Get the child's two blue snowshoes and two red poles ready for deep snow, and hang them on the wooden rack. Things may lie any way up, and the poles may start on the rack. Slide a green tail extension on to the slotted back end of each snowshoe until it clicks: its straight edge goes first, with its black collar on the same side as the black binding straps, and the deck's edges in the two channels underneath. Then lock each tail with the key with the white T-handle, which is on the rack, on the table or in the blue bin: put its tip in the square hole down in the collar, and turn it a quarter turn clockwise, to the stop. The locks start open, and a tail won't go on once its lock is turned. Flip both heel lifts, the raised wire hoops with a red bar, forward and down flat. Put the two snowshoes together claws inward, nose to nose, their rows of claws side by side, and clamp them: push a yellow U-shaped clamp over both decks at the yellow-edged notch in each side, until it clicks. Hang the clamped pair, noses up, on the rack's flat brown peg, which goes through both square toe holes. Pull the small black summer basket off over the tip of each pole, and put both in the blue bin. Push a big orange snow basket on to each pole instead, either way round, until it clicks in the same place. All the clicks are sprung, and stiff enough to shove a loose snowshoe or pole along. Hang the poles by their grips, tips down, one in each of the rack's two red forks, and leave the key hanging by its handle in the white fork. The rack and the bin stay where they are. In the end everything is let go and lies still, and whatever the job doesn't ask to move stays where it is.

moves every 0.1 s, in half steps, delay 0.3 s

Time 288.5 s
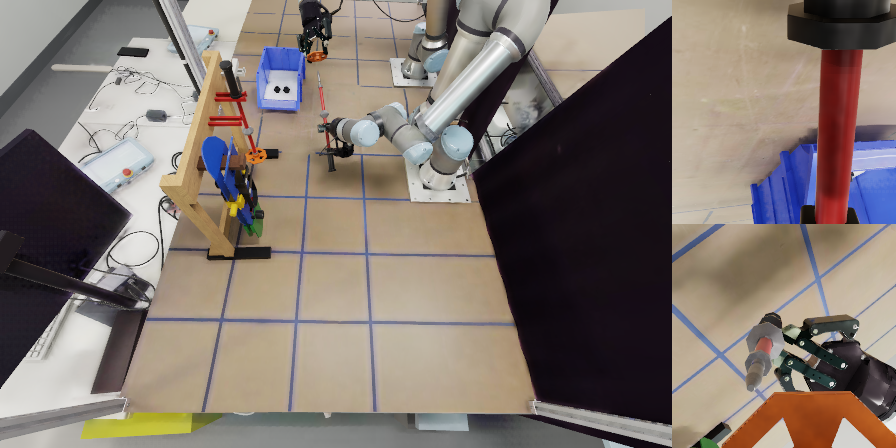C562 R484643494518559421579443475073 L492685458460556572409479465013

R494546522
R495538519
R496532515
R498526510
R499524498
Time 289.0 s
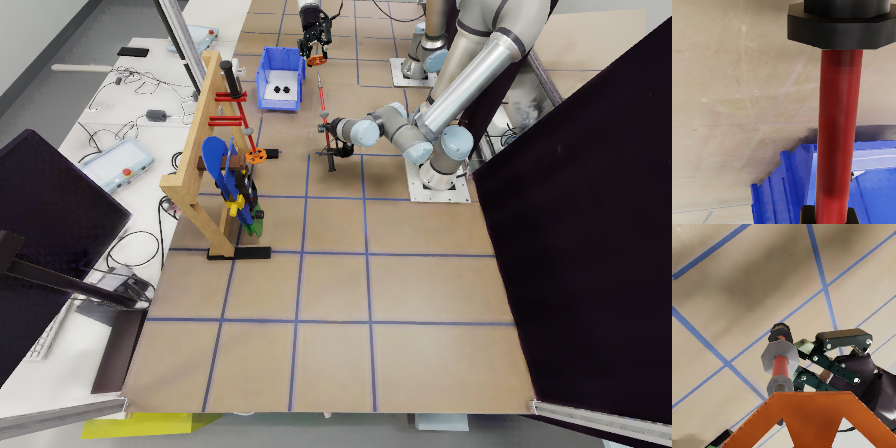C562 R484649496518559421579443475073 L492685458460556572409479465013

R501522491
R502522484
R506522478
R507522475
R507522475
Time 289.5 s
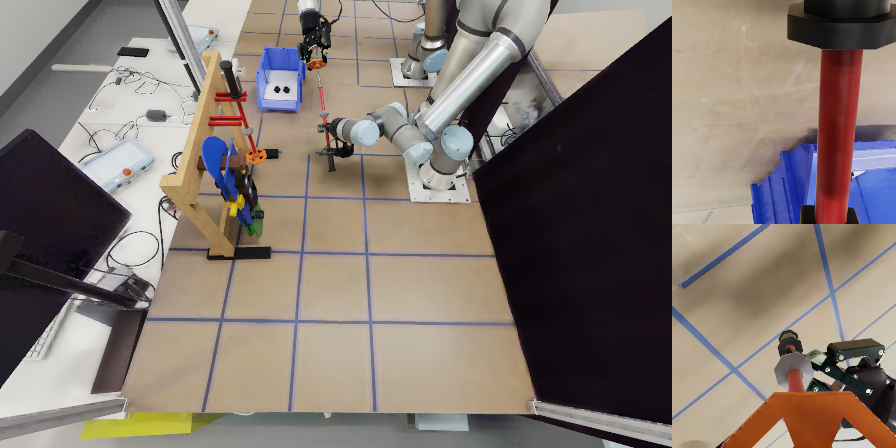C562 R483653497518559421579443475073 L492685458460556572409479465013

R507524471
R508526468
R507528465
R507526465
R507528465
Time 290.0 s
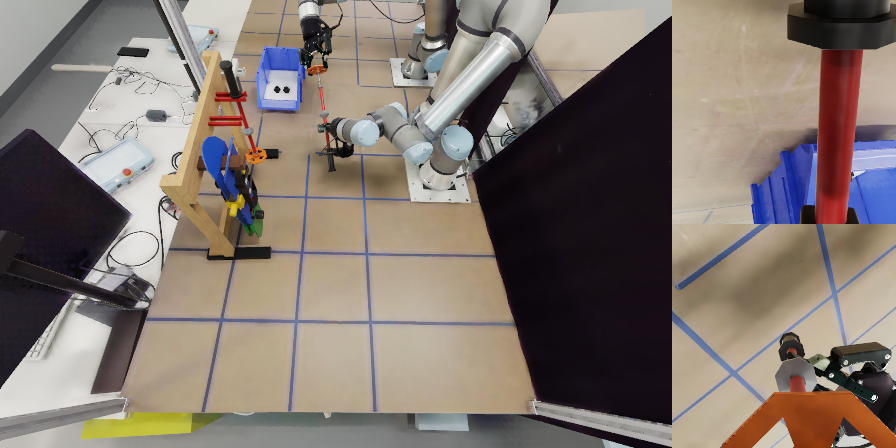C562 R484656493518559421579443475073 L492685458460556572409479465013

R508528464
R508526468
R507522471
R507520475
R506518478
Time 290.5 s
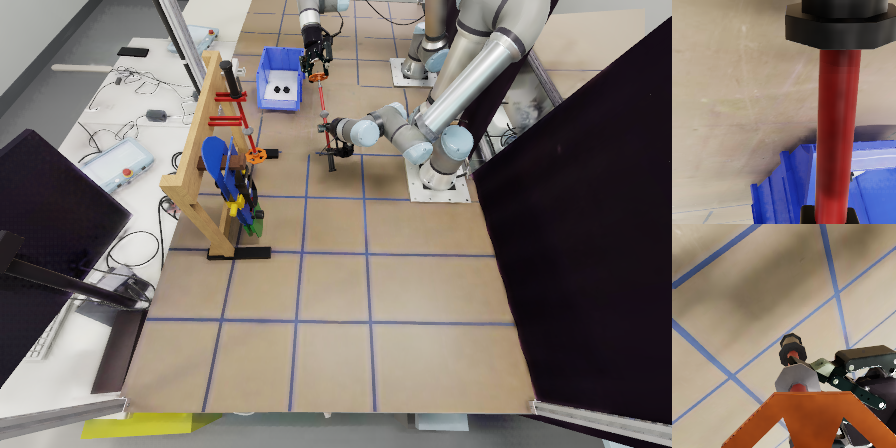C562 R485660488518559421579443475073 L492685458460556572409479465013

R504514485
R502510490
R504508494
R505506496
R505506496
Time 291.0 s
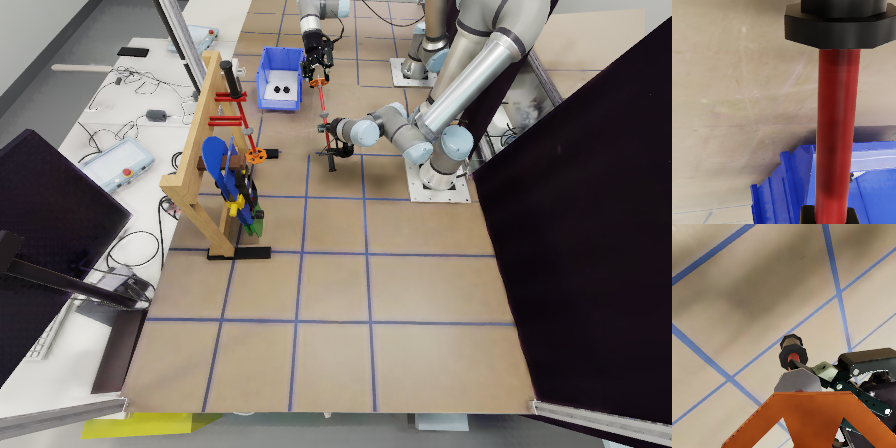C562 R486662484517559421579444475073 L492685458460556572409479465013

R505506496
R506506498501500497514
R506506498501500497514
R504506498502500499514
R504506498500500500514
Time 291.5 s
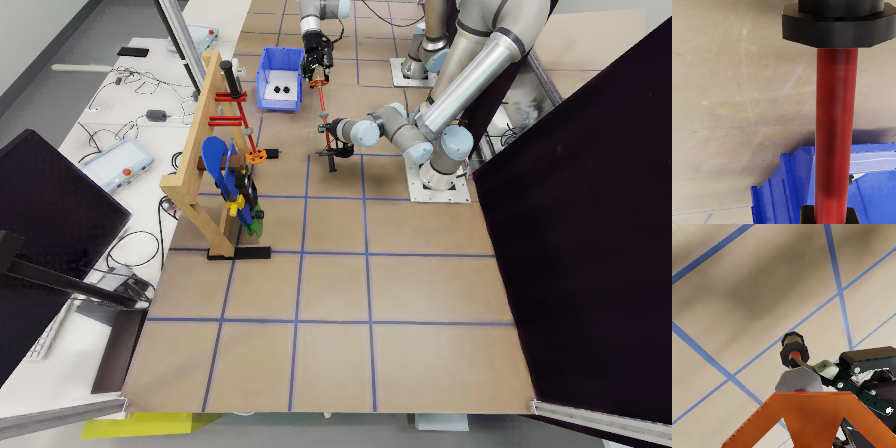C562 R486662484517559421579444475073 L492685457460557572409479465013

R501498508500500500512
R495488519
R493480529
R492472536
R492470538
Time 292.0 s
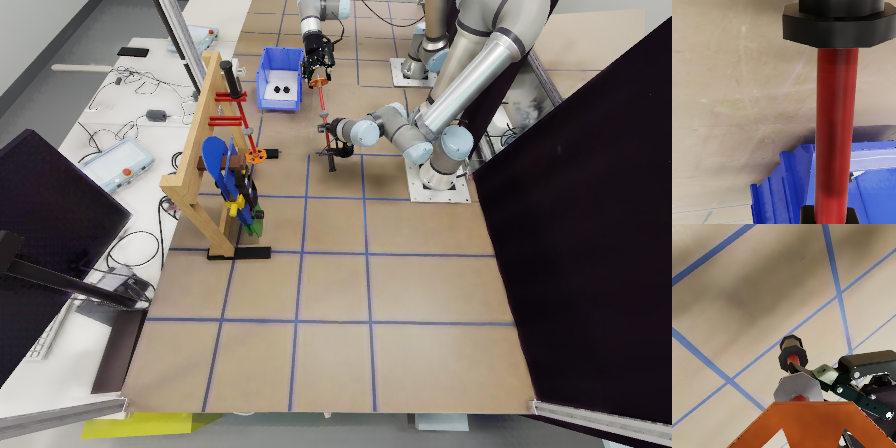C562 R486663484518559421578443475087 L492685458460556572409479465013

R491466541
R491470534
R492470536
R492470536
R490468537
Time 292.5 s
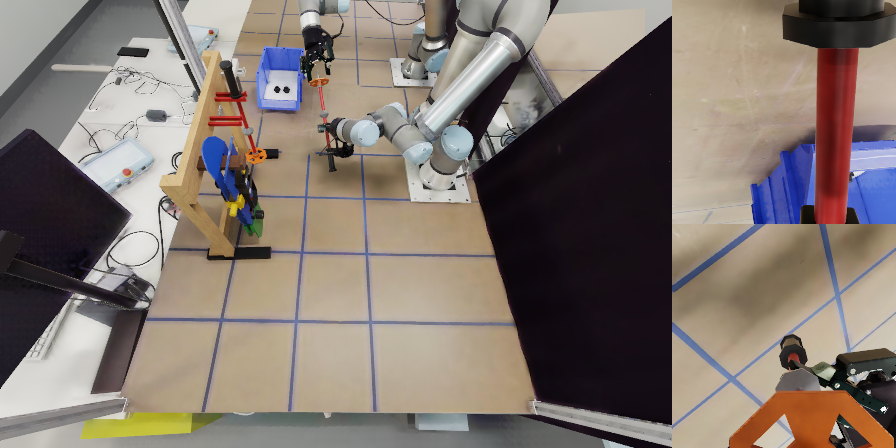C562 R486660489518559421578443475087 L492685458460556572409479465013

R491466539
R489466540
R490466541
R492470536
R494476527
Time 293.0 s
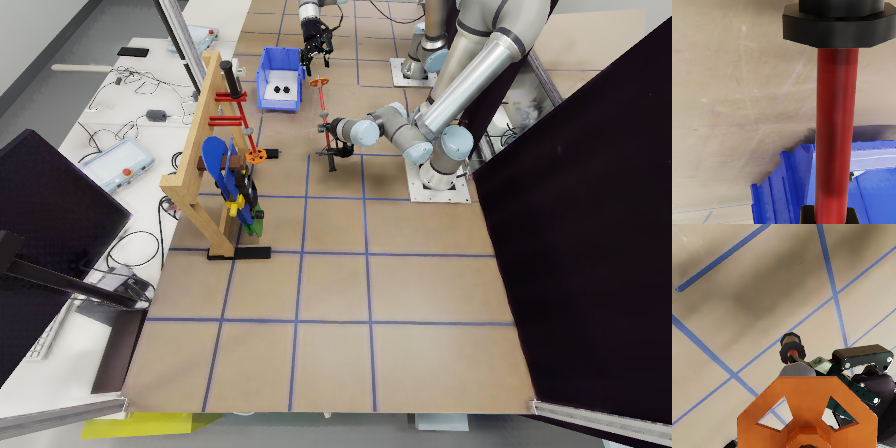C562 R484656494518559421578443475087 L492685458460556572409479465013

R496484517
R498488510
R498492505
R497494503
R497494503
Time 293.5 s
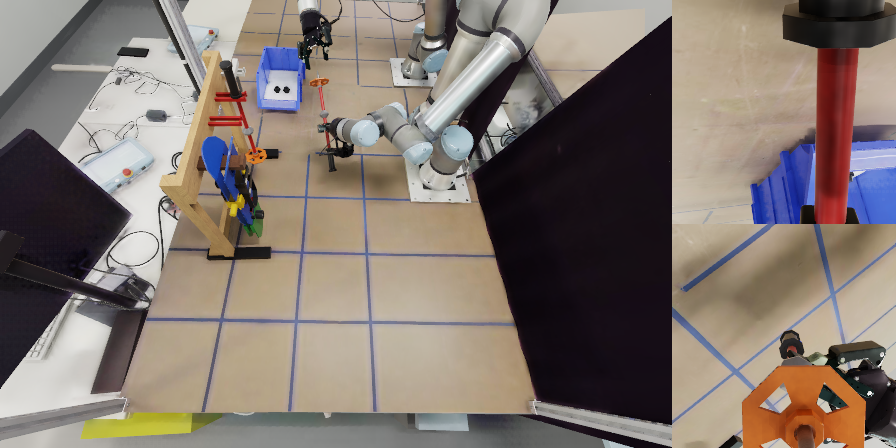C562 R483653498518559421578443475087 L492685458460556572409479465013

R497496503
R498496501
hold
hold
hold
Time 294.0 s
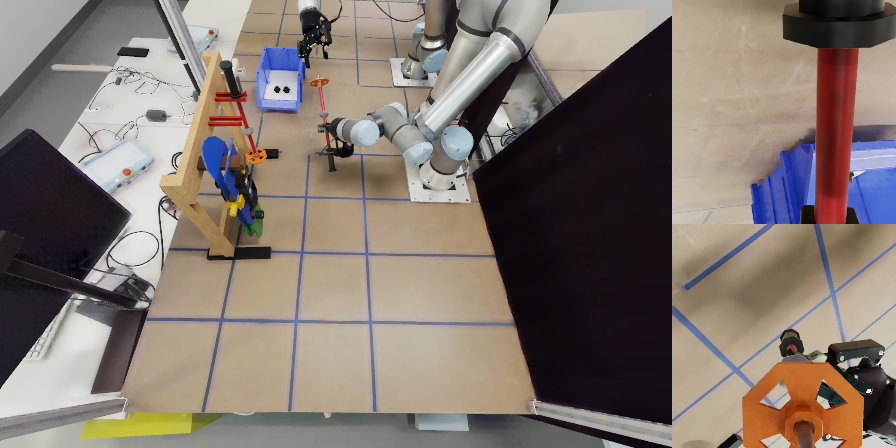C562 R483652499517559421578443475087 L492685458460556572409479465013

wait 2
L498500496497500503490
L491498489491504510490
L476496475481508521490
L460492458467514536490
L441486438453522548490
L424480419439528561490
L409470404426534571490
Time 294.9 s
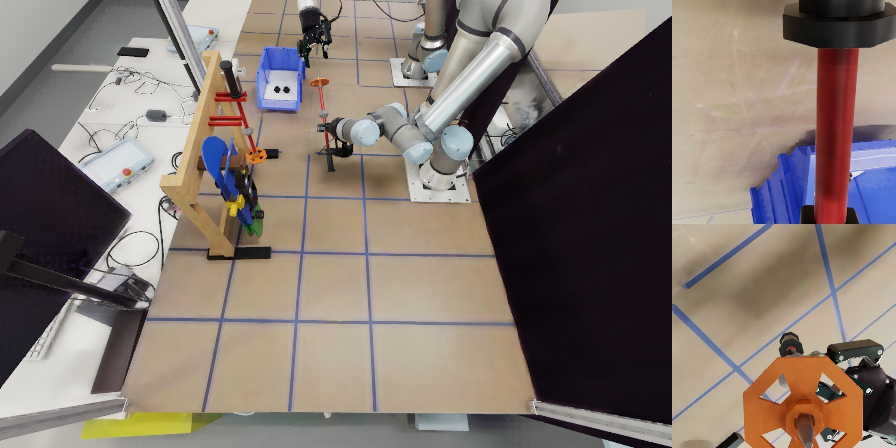C562 R483652499517559421579444475087 L491685457458557571409474468013

L395460388413538581490
L386448377402542586490
L377436366393544590490
L374420358384544589490
L374406354377542590490
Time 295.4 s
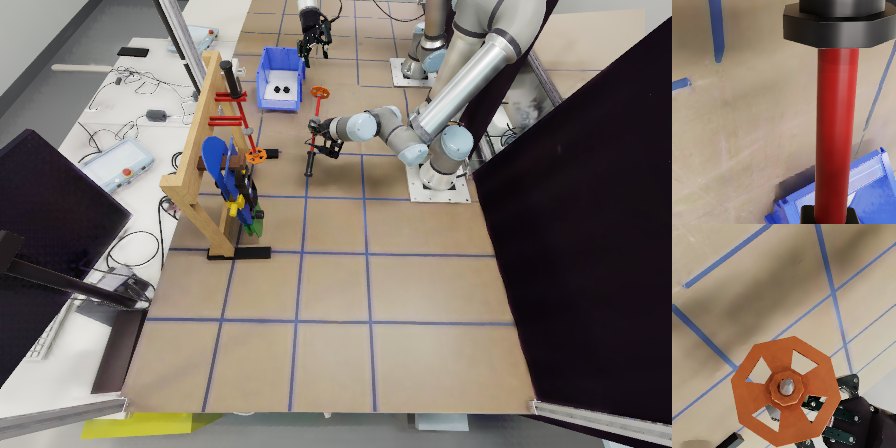C562 R483652499517559421579444475087 L479681445448563558421439495013

L376392353371538586490
L384382356370534582490
L393374361372530577490
L405368371373526570490
L416368381379520563490
